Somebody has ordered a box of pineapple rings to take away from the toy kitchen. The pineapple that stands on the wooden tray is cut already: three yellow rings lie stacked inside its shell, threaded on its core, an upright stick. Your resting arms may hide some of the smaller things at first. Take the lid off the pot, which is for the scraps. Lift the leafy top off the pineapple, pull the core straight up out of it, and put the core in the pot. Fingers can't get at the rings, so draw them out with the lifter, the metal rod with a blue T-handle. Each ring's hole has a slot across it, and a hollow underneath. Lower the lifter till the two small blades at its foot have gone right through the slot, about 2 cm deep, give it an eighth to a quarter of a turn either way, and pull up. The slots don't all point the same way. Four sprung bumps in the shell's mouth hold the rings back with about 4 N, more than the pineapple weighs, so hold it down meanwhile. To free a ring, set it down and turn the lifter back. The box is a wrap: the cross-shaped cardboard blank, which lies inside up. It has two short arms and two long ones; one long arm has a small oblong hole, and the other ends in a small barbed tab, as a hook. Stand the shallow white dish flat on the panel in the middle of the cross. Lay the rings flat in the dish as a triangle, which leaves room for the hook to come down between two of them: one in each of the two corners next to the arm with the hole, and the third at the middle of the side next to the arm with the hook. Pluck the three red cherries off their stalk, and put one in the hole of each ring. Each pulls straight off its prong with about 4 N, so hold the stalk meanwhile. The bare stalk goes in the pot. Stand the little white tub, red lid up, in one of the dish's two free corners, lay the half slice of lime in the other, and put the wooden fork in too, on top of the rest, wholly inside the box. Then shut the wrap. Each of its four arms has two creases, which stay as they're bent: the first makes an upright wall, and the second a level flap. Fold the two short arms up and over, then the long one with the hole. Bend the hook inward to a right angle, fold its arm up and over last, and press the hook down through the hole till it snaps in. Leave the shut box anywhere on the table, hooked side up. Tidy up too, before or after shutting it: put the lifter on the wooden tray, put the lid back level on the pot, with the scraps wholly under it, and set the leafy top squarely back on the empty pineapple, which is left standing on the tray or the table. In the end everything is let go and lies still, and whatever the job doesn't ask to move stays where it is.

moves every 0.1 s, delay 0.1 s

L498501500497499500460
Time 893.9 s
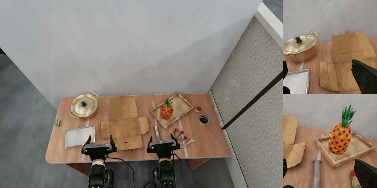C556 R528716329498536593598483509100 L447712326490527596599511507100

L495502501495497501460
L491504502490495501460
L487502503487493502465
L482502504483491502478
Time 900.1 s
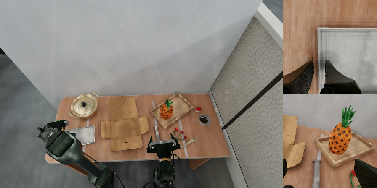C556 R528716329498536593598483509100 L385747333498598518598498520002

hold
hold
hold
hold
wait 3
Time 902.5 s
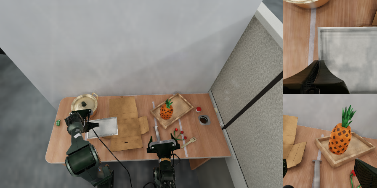C556 R528716329498536593598483509100 L424729341499599517599499515002

L539506512
L538507511502500500499
L537509511
L534509510
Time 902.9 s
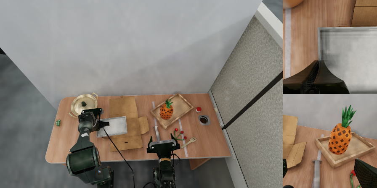C556 R528716329498536593598483509100 L438732345498599517599499513002

L529509510501500500499
L524509508
L516506506
L513505506
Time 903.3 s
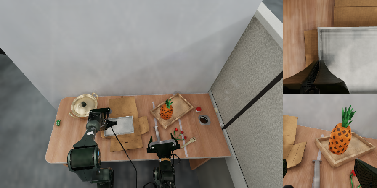C556 R528716329498536593598483509100 L447735347498598518599500513002

L512505505
L511505505
L510504505
L509503505
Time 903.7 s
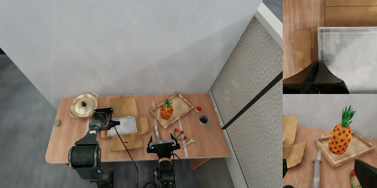C556 R528716329498536593598483509100 L450737348498598517599500513002

L509503504
L509503505501500499499
L507502504
L505502504
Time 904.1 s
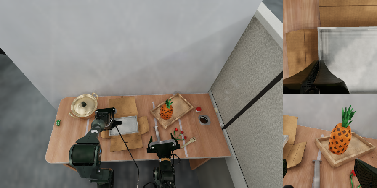C556 R528716329498536593598483509100 L452738348498598518599500512002

L503501503
L502501503
L502500502
L502500502
L501500502
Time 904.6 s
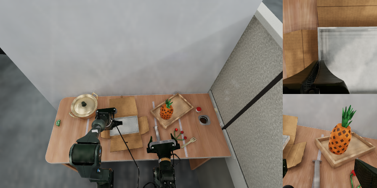C556 R528716329498536593598483509100 L453738349498598518599500512002

L501500502
L501499502
L501499502
L500499502
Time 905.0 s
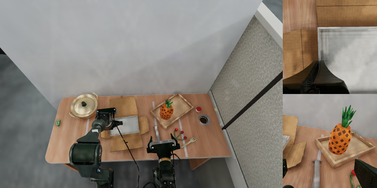C556 R528716329498536593598483509100 L453738349498598518599500513002

L500499502
L500499502
hold
hold
hold
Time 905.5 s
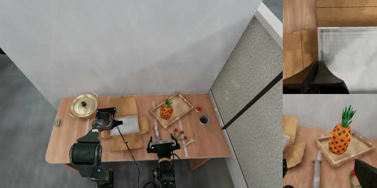C556 R528716329498536593598483509100 L453738349498598518599499513002

hold
L500505500
L501510501
L501509500
L500511498
L500512496
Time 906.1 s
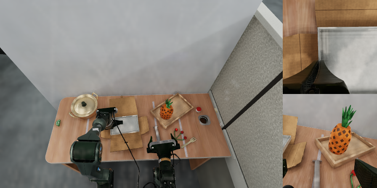C556 R528716329498536593598483509100 L453740351498598519599499513002

L500513496
L500510496
L500510496
L500510495
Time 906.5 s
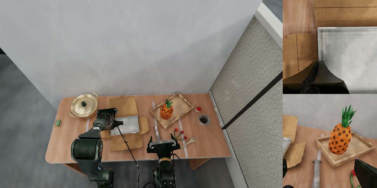C556 R528716329498536593598483509100 L453743351499598519599499513002

L500512495
L500509495
L500506495
L500504495
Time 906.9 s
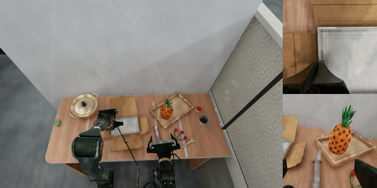C556 R528716329498536593598483509100 L453745351499598519599499513002

L500503495
L499503495
L499503495
L499502496
L500501497
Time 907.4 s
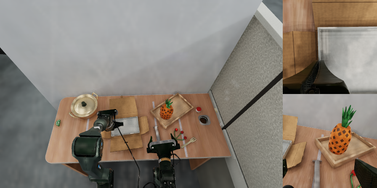C556 R528716329498536593598483509100 L453746350499598519599499513002

hold
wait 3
L500500498
L500501495
L500500496
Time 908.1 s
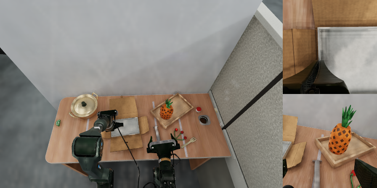C556 R528716329498536593598483509100 L453746349499598518599499513002

L500499498
L500499498500500501514
L500499499500500501512
L500499499500500500507
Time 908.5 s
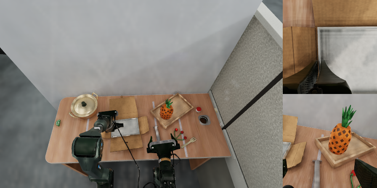C556 R528716329498536593598483509100 L453746349498598518599500513012

hold
hold
hold
L500486499
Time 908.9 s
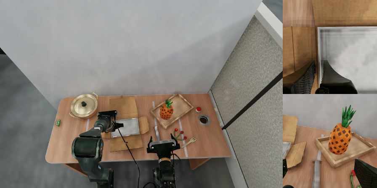C556 R528716329498536593598483509100 L453746349498598518599500513012

L500473499
L490462508501498500537
L480458517502496501537
L471466524504495501524
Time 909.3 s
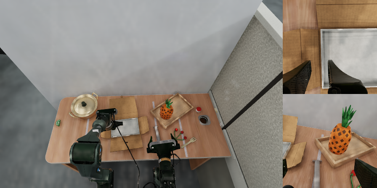C556 R528716329498536593598483509100 L451736350497598519599500514044

L467475526504494501506
L466482527504494501500
L477490519502496500500
L477492518502496500500
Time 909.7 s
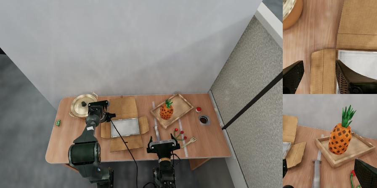C556 R528716329498536593598483509100 L441729358494597525598501520049

L474491520502496500500
L468488526503494501500
L476491519502496501500
L476491519502496500500
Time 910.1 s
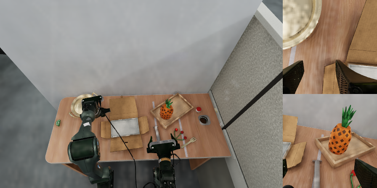C556 R528716329498536593598483509100 L433726364493596527597501525049

L473490521502495500500
L467488526503494501500
L476491519503496500500
L477492518503496500500
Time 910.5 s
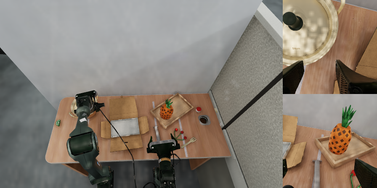C556 R528716329498536593598483509100 L425722371490595530595501530049

L477492518502496500500
L476491519502495500500
L478492517502496500500
L483495512501497500500
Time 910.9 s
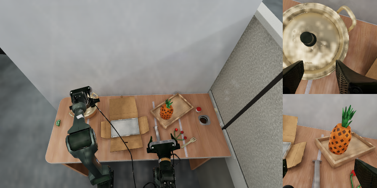C556 R528716329498536593598483509100 L417719377488593533594500534049

L486497510501498500500
L488497509501498500500
L489497508
L490497507501498500500
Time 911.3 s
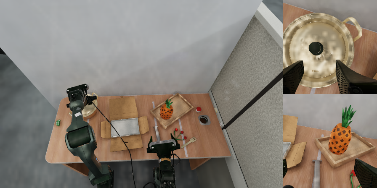C556 R528716329498536593598483509100 L413718380486593534593500536049

L491498507
L491498507500498499500
L491498507500498499500
L492499505
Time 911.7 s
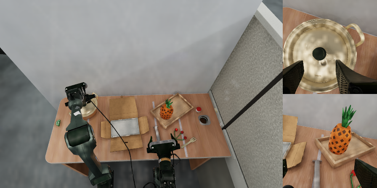C556 R528716329498536593598483509100 L411717381486593535593500537049

L495500503
L496501502
L497501502
L497501502
L497501502
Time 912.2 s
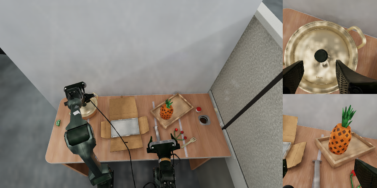C556 R528716329498536593598483509100 L410717382486593535593500538049

L498501501
hold
hold
hold
